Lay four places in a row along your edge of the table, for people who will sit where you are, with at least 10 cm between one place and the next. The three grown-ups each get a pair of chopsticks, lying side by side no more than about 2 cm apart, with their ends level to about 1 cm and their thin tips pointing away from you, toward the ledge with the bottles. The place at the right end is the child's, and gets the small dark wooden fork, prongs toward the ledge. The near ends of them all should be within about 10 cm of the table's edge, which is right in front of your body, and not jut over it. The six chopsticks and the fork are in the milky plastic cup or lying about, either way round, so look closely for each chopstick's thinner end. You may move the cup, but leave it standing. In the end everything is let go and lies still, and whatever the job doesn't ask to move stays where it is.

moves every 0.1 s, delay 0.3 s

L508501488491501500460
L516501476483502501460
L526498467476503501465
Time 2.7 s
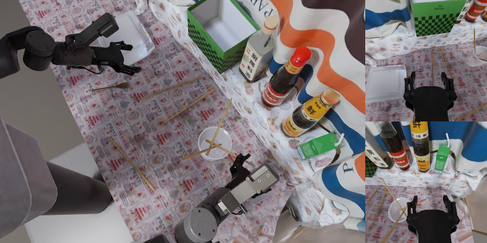C572 R554678274566556551561501420072e442641198 L472684356574561528536500407072e352630303

L530498461471503502484
L532498460470502504494
L533498460470502506500e548519507
L534498460472500509500e550516514
L532500461474500513500
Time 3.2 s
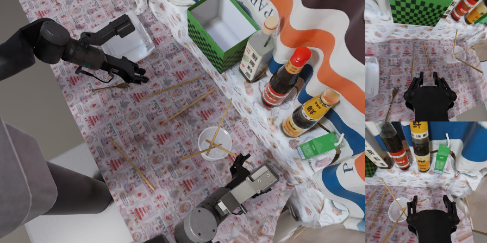C572 R554678274566556551561501420072e442641198 L481686340571570499533465412028e363636304

L533500457476499517500
L531503454476498524500e563506515
L535503444474497530500e579502506
L539501436471497534500e583496521
L538500433472498535500e578489546
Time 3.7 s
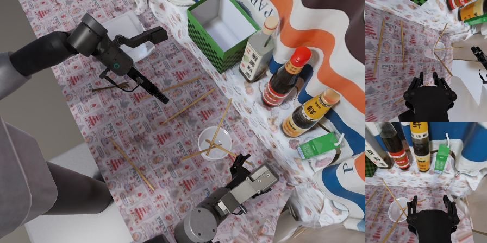C572 R554678274566556551561501420072e442641198 L495686322560574469544437436027e384642311

L532501436476500536500e574481558
L520507456485500530500e560479546
L513512481494500520500
L505509492497500509500
L503502497
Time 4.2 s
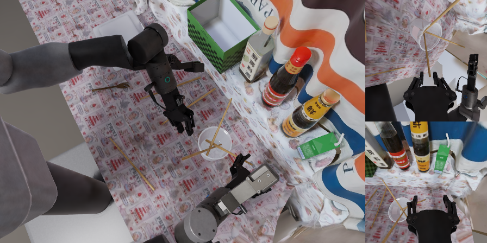C572 R554678274566556551561501420072e442641198 L510686297529576442575444464027e410640323

hold
hold
hold
hold
L502510493
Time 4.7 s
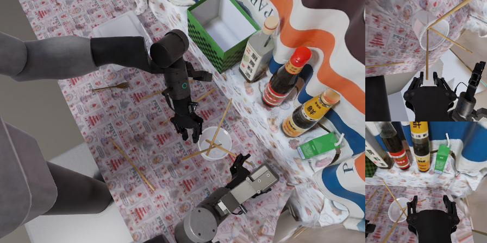C572 R554678274566556551561501420072e442641198 L512689294519577439581453466027e420636328

L504520487
L503524483500500501491
L504522484500500502491e508495507
L503516487500500501494e507494512
L501514496
L500509497
L501505497
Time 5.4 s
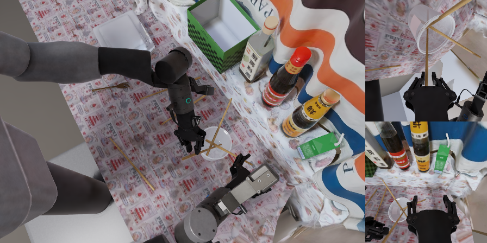C572 R554678274566556551561501420072e442641198 L514697287519576438582453467020e422635327

L501502498501500500491
L500501500501500500491e501498505
L500500500500500500494e500498506
L500500502
hold
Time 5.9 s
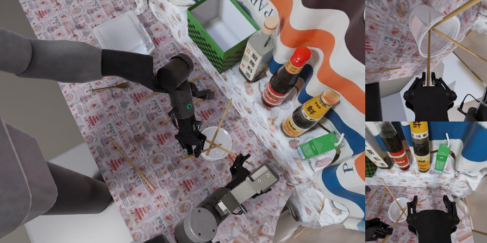C572 R554678274566556551561501420072e442641198 L515701285519577439582454467014e424634328

hold
hold
L500501501500500500490
L500500501500500500490
L500500500500500500495
L500500500500500500495
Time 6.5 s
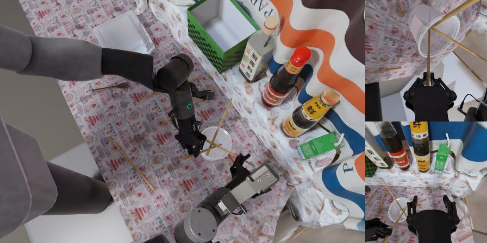C572 R554678274566556551561501420072e442641198 L515701285519577439582453467009e424633329

L500500500500500500495
L498493497500500501495
L495486494499500502495
L489477489
L483474487
L475473482503500494495
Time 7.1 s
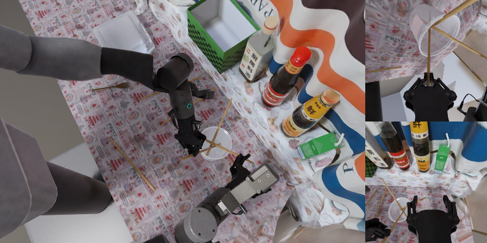C572 R554678274566556551561501420072e442641198 L514699285518577439583455467007e422634329

L468473479506500488495e453512511
L467485478509501483495e447509514
L472498482512502479495
L478509485512502479495
L483515488512501479495
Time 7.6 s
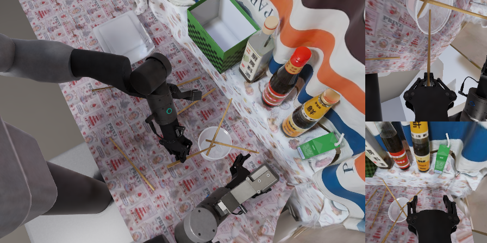C572 R554678274566556551561501420072e442641198 L504687278527579444578448464007e408638331

L489511492507501489495
L491505493
L500498498
L500498499
hold
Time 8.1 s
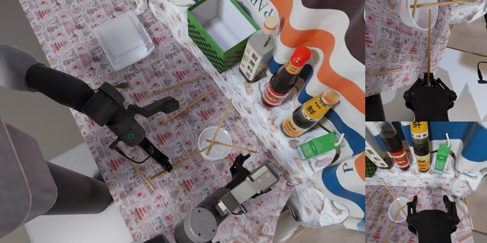C572 R554678274566556551561501420072e442641198 L497691274550576459559435452007e390640333

hold
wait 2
L492492506503501501495
L485484513506501502495
L474485524510502502495
L464492532512503502495
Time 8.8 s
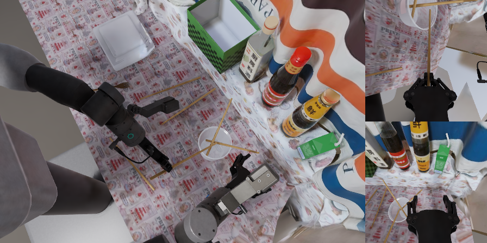C572 R554678274566556551561501420072e442641198 L497690274549577459559436451007e389639334

L457498538514503503495
L455500539514503503495
L455504538514504502495
L455509538515504502495
L457520535515504503495e468479514
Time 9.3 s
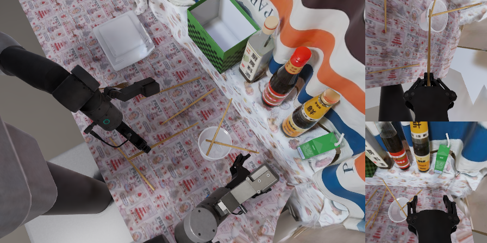C572 R554678274566556551561501420072e442641198 L481685288544585473559449437007e380635343

L459530532515503503495e470481509
L462540528514503503495
L465546524514503503495
L467549523514504502495
L467550522514504502495
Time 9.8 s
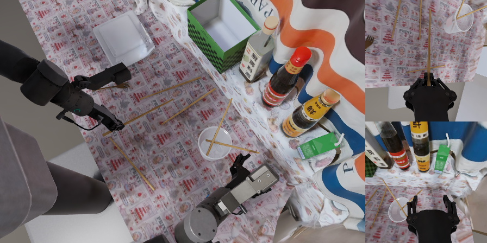C572 R554678274566556551561501420072e442641198 L461694307541591494556470423007e366625351

L470549521514503502495
L473547517513503501495e493506486
L481541511510503501495e496509483
L483538507508501501495
L492529504505500500495
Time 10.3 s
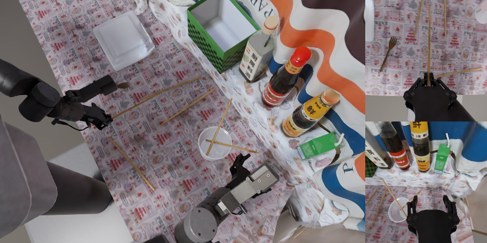C572 R554678274566556551561501420072e442641198 L448716319541590516551492415007e361623350

L494524500
L499514500
L501508501
L501503500
hold
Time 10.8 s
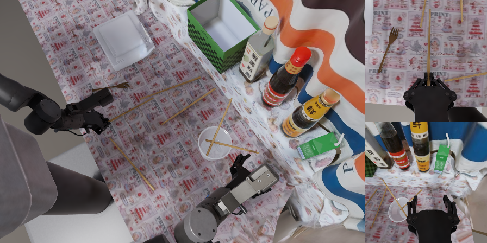C572 R554678274566556551561501420072e442641198 L442731322540589523550500413007e361627344

L501500500500501500514
L501499500500501500506
hold
hold
hold
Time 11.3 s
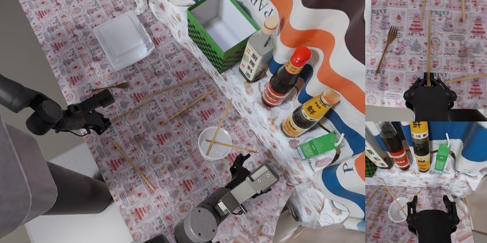C572 R554678274566556551561501420072e442641198 L443733322540589523550500413011e362628343

hold
L500491500500500500510
L501482499500499500510
L503480493491489506507
L504482487483480513500
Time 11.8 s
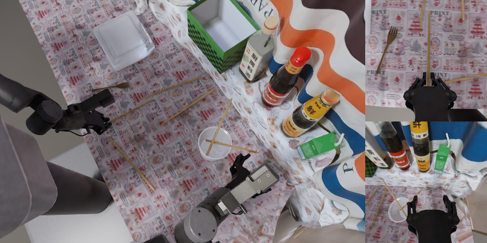C572 R554678274566556551561501420072e442641198 L443732322540589523549501413014e362628343

L514483484482477514500
L518488481484476514500
L519493480486475514500e526526463
L518496479488474515500e531525460
L516498478493470508500
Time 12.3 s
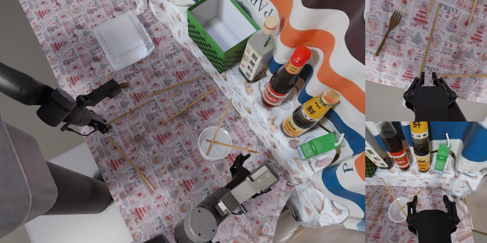C572 R554678274566556551561501420072e442641198 L444724316517598511571495430021e364631340

L517498479498466501500
L511499476499466500500
L510499476499467501500e533499531
L513498480501468501500e536500528
L515498485502468500500
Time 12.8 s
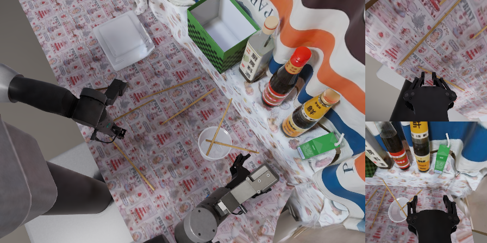C572 R554678274566556551561501420072e442641198 L452722305501600500597499478021e376640325

L514498478500467500500
L512498475499466500500e513507472
L512498477500468500500
L512498477500468500500
L505500485499481501500
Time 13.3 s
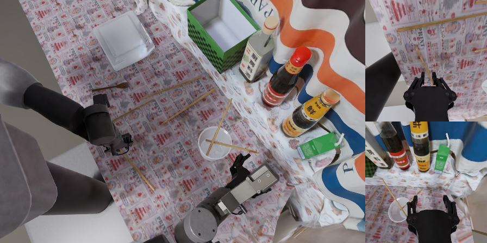C572 R554678274566556551561501420072e442641198 L458721295501600501593499538021e387641326

L499501493498495501500e498501486
L498502500e496500493
L497501497
L499500498
L499501499
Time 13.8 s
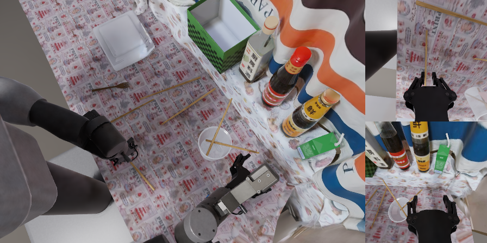C572 R554678274566556551561501420072e442641198 L462721289501600501575499566021e390643315

L499500499
hold
L498511499
L497522500
L494527499500499502493
L495526499500499502493
L497520499500500501495
L497515500
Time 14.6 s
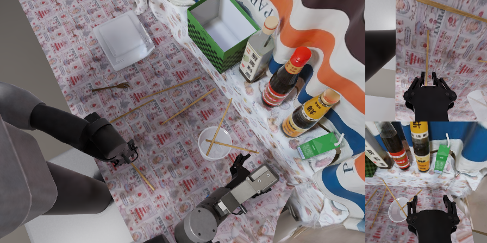C572 R554678274566556551561501420072e442641198 L462726288500600501575499566021e389643312

L499509500
L499506500
L500504499500500500495
L500503499500500500495
L499502500500500500487
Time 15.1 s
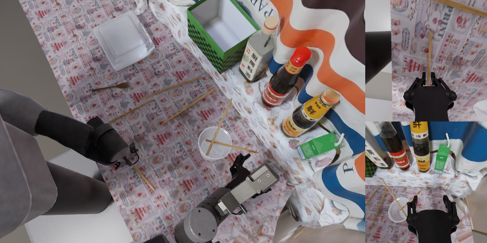C572 R554678274566556551561501420072e442641198 L461734288499600501575500567016e389643308

L498502501500500501489
hold
hold
hold
L499494500
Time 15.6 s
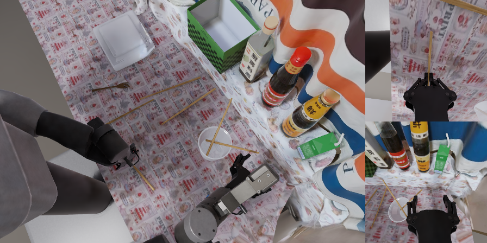C572 R554678274566556551561501420072e442641198 L461735288499600501574500567005e390643307

L499488500
L502479501
L504473501
L505481501
L504493501
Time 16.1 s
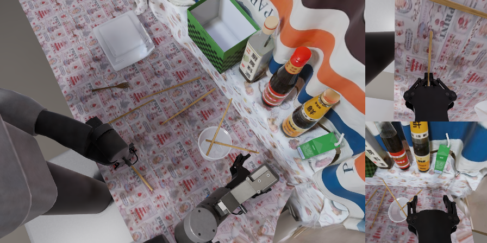C572 R554678274566556551561501420072e442641198 L460732288498600500574501567005e389643308

L501499501
hold
L502499501
L502499500
L501499500
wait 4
L500498512501514500496
L500497522501528500496
L501497531502533499496
L500497528501533500496
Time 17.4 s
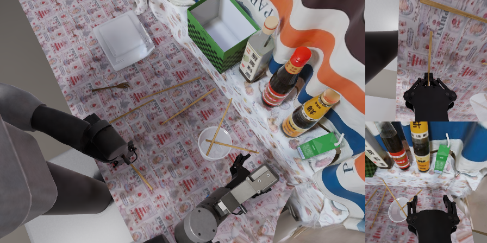C572 R554678274566556551561501420072e442641198 L460726288498600500577501564005e389643313

L499497528502533500496
L500496528502533500496
L499496528502533500496
L500496528502533500496
L500497528502533500496e505483539
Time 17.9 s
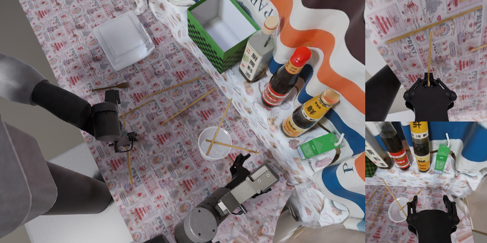C572 R554678274566556551561501420072e442641198 L460725301500600503599500511005e390640331

L500497528501533500496e506481539
L500498530502534499496
L500499529502533499496
L498504527502533500496
L499507527502533500496
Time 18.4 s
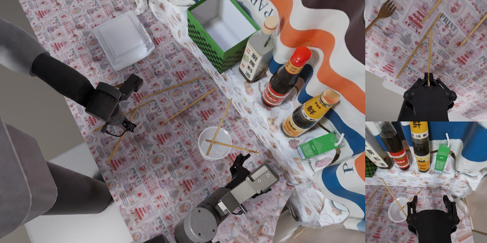C572 R554678274566556551561501420072e442641198 L460724315503600504588500452005e391633348

L498515521501523500496
L499520515501513500496
L498518507501505501496
L498513502
L500506499
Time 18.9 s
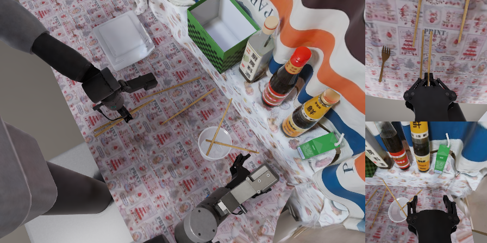C572 R554678274566556551561501420072e442641198 L460728326507600504553500415005e392626359

L500502499
L500501499500500500514
L500500499500500500506
hold
hold
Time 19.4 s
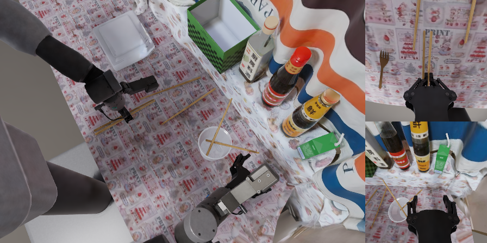C572 R554678274566556551561501420072e442641198 L459732327506600505551501414006e394626358

hold
hold
hold
hold
L499492501500500500514
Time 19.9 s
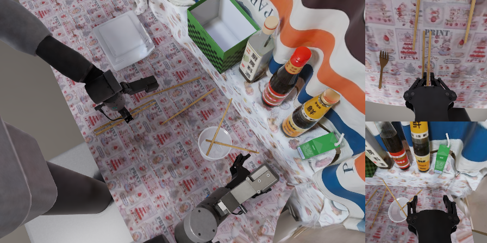C572 R554678274566556551561501420072e442641198 L459732327506600505551501414011e394626358

L498483502500500500514
L490478514499506502510
L482477526499512504500
L475483542499514505500
L470489547498516506500
L469494548499515506500
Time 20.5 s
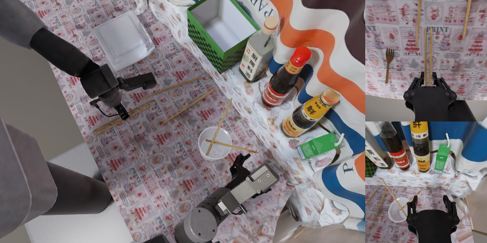C572 R554678274566556551561501420072e442641198 L456725330504600503545501411023e391622362

L473495542499513505500
L478497533499511504500e489485509
L481498529500508504500e491488506
L490499514499504502500
L496499506
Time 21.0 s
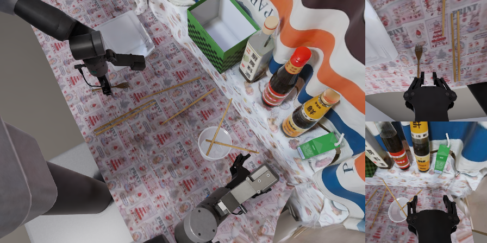C572 R554678274566556551561501420072e442641198 L442721350495600500520501402024e384610372

hold
hold
hold
hold
L499510501500499503500
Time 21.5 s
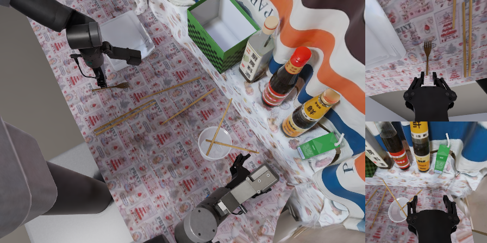C572 R554678274566556551561501420072e442641198 L439721355493600499515500401024e382608373

L498521501499498505500
L498526500499498504492
L498524501500499503492
L498519500500500502495
L499514500
L499509500
L500506500
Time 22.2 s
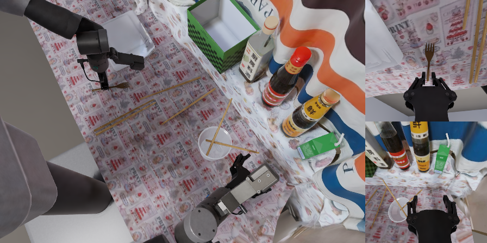C572 R554678274566556551561501420072e442641198 L438730355487599498516500401017e387612371

L500504500500499499493e505497502
L499504500500499500493e505497503
L499502502500500500485
L501501501500500500489
L501500500500500500494
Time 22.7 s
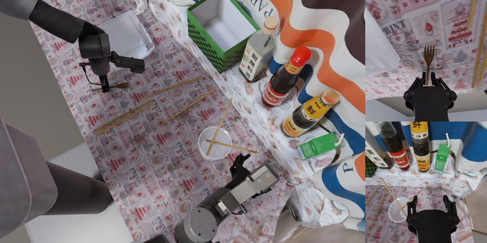C572 R554678274566556551561501420072e442641198 L437734355487599498517500401013e389614370

L500500500500500500494
L500500500500500500494
L500494500
L500487500
L501479501
L502474501
L502483501
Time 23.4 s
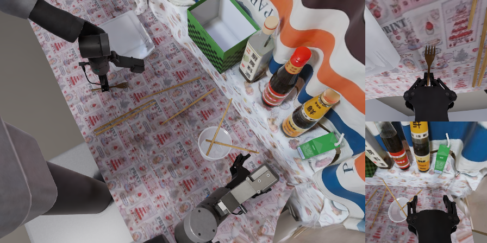C572 R554678274566556551561501420072e442641198 L437733355486599498516500401007e389612371

L502494500
hold
hold
L506499486500498500494
L513499472499497500494
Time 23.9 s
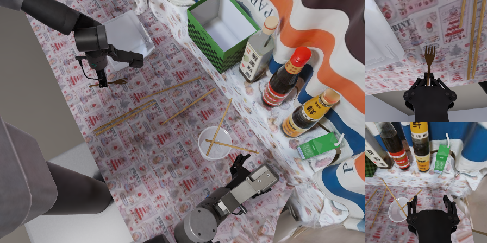C572 R554678274566556551561501420072e442641198 L437726355487599498517500401007e387610372

L521499454497496499494
L524499449497495499494
L527499443496495498494
L528499442496495498494
L527499440496494499494
L527499441497494499494
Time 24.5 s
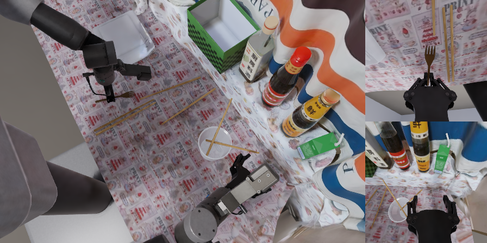C572 R554678274566556551561501420072e442641198 L446725338487599495524498403007e392616368

L527499442497494499494
L527499442496494499494
L527499442496494499494e521520465
L526499442497494499494e521518463
L526499441497494499494
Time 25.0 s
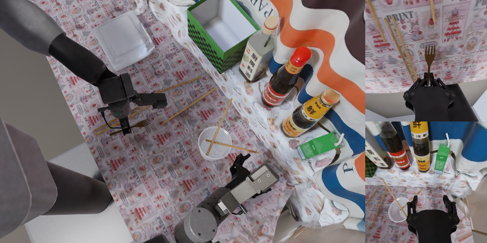C572 R554678274566556551561501420072e442641198 L460724310491599488534492406007e404627356

L526499442497494499494
L525501445497494499494
L523503448497495499494
L518510458498496499494
L514517466498496499494
